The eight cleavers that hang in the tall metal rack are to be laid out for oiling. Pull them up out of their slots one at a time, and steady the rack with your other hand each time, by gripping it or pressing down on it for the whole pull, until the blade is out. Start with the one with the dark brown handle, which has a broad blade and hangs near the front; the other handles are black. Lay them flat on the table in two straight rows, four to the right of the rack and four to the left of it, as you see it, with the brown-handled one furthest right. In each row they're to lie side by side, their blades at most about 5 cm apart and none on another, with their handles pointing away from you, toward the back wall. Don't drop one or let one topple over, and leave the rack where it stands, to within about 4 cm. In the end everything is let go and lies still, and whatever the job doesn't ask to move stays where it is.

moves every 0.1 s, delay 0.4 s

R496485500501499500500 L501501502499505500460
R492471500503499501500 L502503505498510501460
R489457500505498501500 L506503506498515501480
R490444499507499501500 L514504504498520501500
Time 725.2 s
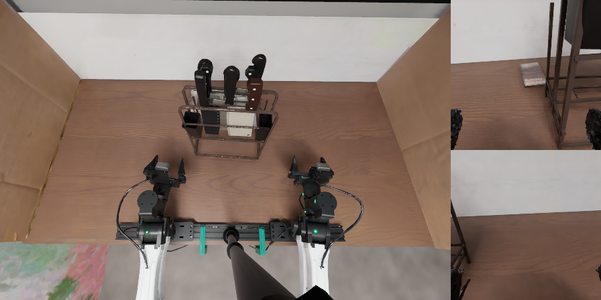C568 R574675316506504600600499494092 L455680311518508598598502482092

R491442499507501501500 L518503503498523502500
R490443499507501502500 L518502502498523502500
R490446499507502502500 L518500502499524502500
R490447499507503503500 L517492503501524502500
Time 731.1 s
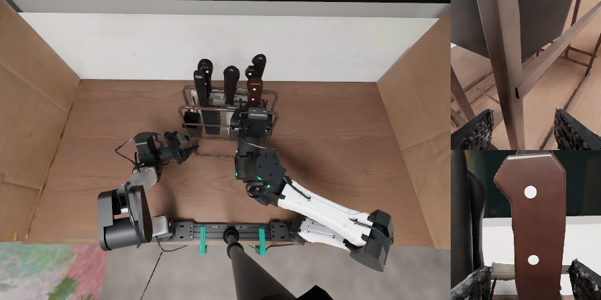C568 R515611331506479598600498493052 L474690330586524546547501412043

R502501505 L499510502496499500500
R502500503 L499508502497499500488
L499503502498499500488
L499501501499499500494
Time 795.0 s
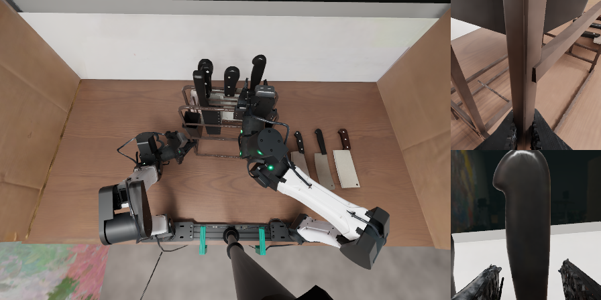C568 R517605343507476597600504494040 L474692331585526547549498413011

R499502502 L500503499
R500503502 L500503499
R500503501 L500503499
R500503501499501500495 L500503499
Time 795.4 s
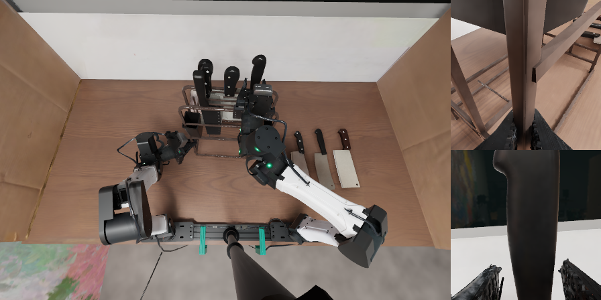C568 R517607345506478597600503494040 L474692331585526547549498413011

R500503501499501500495 L500503499
R500503501 L500503499
R500502500 L500503499
R500503500 L500503499
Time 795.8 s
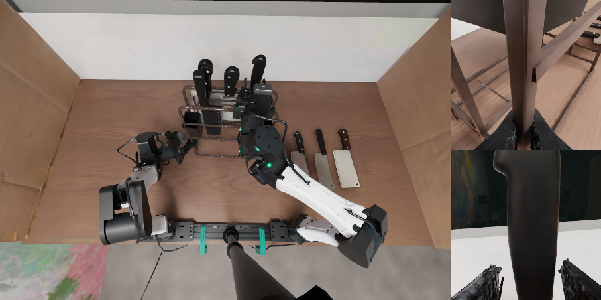C568 R517607345506478597600503494039 L474692331585526547549498413011

R500502500 L500503499
R500502500500501500464 L500503499
R500502500500500500464 L500503499
R499502500500500499473 L500503499
R499502500500500499473 L500503499
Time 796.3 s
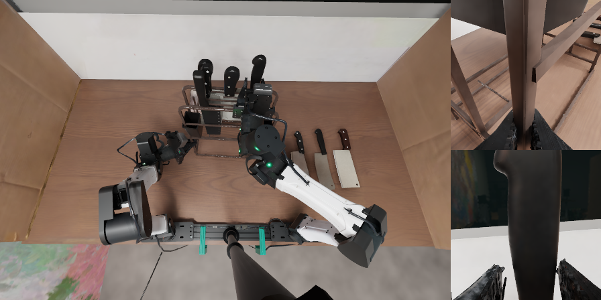C568 R517607345506478597600503494036 L474692331585526547549498413011

R499502500500500499473 L500503499
R500496502499501499490 L500503499
R500489503498502499490 L500503499
R500472502498502499490 L500503499
R503457500 L500503499
R505436497503501504490 L501503499
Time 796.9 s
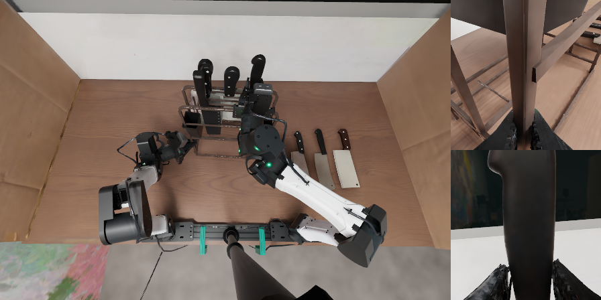C568 R517607345507478597600503494028 L474692331585526547549498413011

R508419494505500506490 L500503499
R511410492506500507490 L500503499
R513410491506500507490 L500503499
R513413492506500507490 L500503499
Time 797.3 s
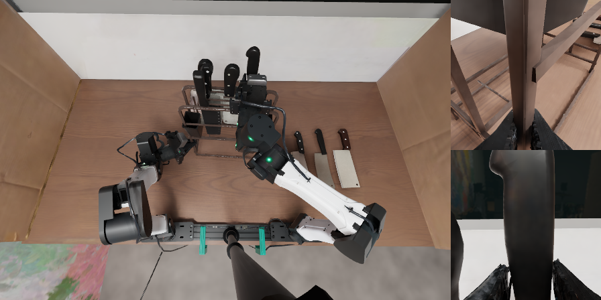C568 R514605348507485599600495492028 L474692331585526546549498413011

R512416492505500506490 L500503499
R512439491505500506490 L500503499
R512462490506500507490 L500503499
R512479491505500505490 L500503499
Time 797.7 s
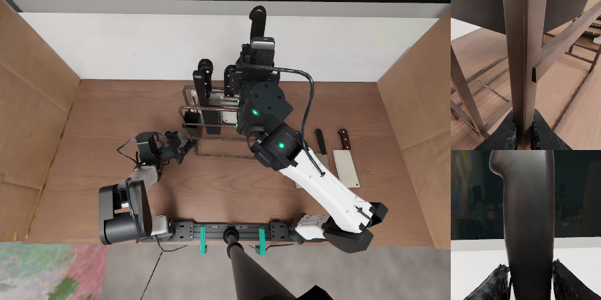C568 R514582348508485599600495492028 L474692331585526546549498413011

R510485492503500504490 L500503499
R510486492503499504490 L500503499
R510485492504499504490 L500503499
R510485492504499504490 L500503499
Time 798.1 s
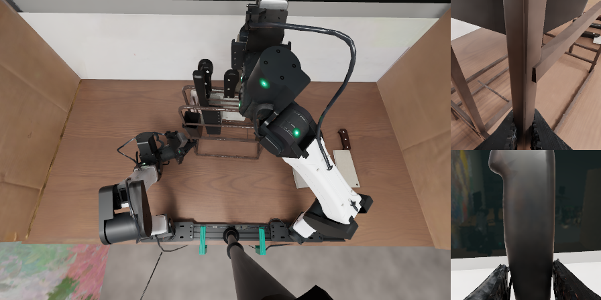C568 R514567349508484598600498491028 L474692331585526546549498413011

R509486492503499503490 L500503499
R508487492503499503490 L500503499
R507490493503499502490 L500503499
R504495496 L500503499
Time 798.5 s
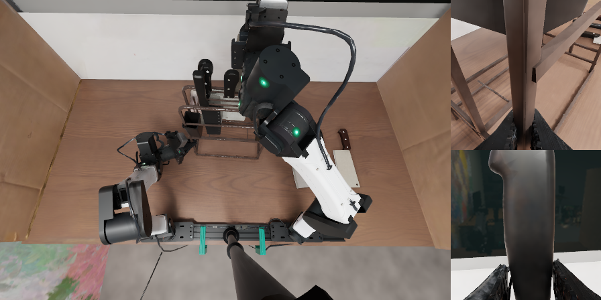C568 R515567349509484598600498491028 L474692331585526546549498413011

R501499498 L500503499
R497504501 L500503499
R494507504 L500503499
R494507505498500498490 L500503499
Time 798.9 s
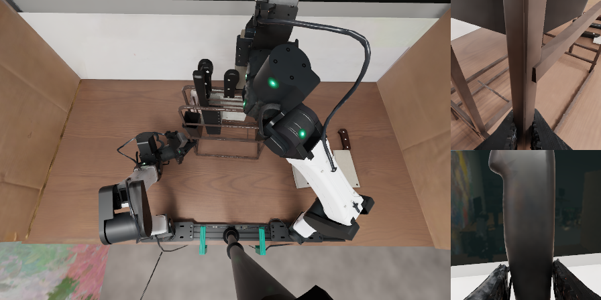C568 R517563347509481598600502491028 L474692331585526546549498413011

R495506503 L500503499
R496505503 L500503499
R496505503 L500503499
R496504503 L500503499
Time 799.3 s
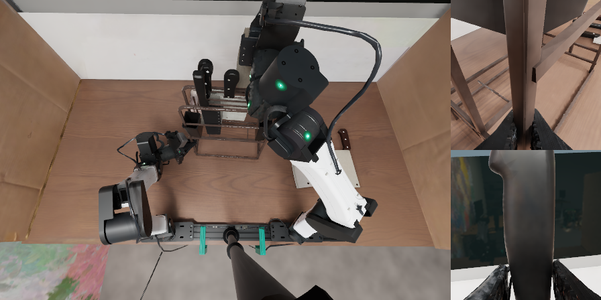C568 R518562346509480598600503491028 L474692331585526546548498413011

R496504503 L500503499
R497504503 L500503499
R498503502 L500503499
L500503499
L500503499
L500503499
R516500499 L500503499
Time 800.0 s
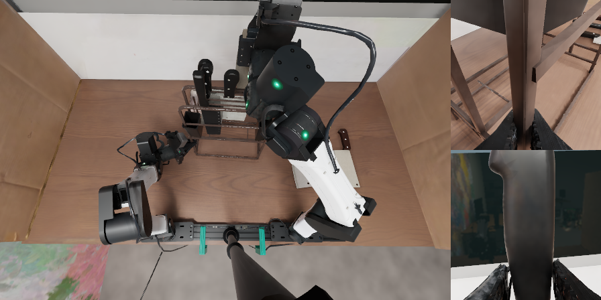C568 R517563347509481598600502492028 L474692331585526546548498413011

R531500497 L500503499
R542498494 L500503499
R550489486500498504490 L500503499
R552485481499497505490 L500503499
R548486481499497506490 L500503499
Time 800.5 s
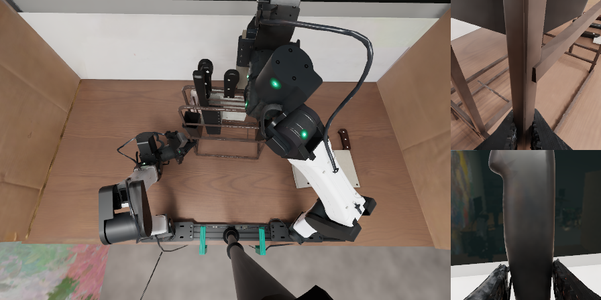C568 R518565348509483598600499491028 L474692331585526546548498413011

R546488483498497505490 L500503499
R543488484499496506490 L500503499
R543484481500496507490 L500503499
R541487478499495508490 L500503499
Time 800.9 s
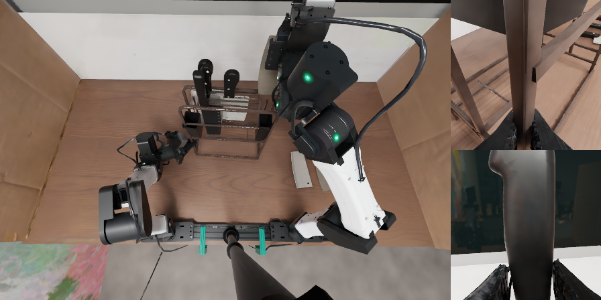C568 R533567348511489599599497489028 L474692331585526546548498413011

R539492477498495508490 L500503499
R534497479498495507490 L500503499
R523507483496494507490 L500503499
R514518486494494506490 L500503499
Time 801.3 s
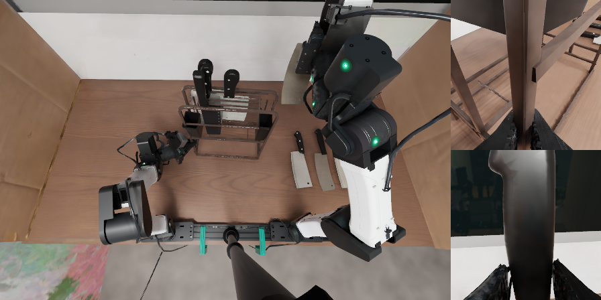C568 R549571347512500599599494488028 L474692331585526546548498413011

R509528489492494505490 L500503499
R504535494490495504490 L500503499
R501538497490496504490 L500503499
R499538497490497503490 L500503499
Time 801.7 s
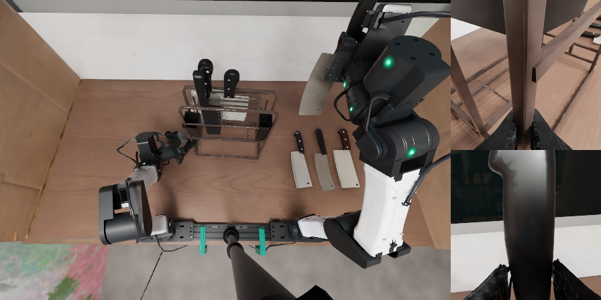C568 R561575344512509599599497488028 L474692331585526546548498413011

R499538496490498503490 L500503499
R500536495491499503490 L500503499
R502536495491500503490 L500503499
R503536495491500503490 L500503499
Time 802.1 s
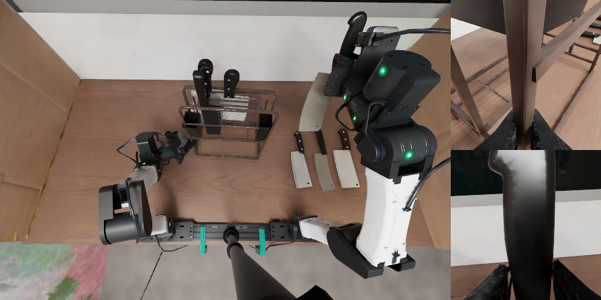C568 R563589343508523597600498493028 L474692331585526546548498413011

R503537496491500503490 L500503499
R502537496491500503490 L500503499
R501537496491500503490 L500503499
R501537496490500503490 L500503499
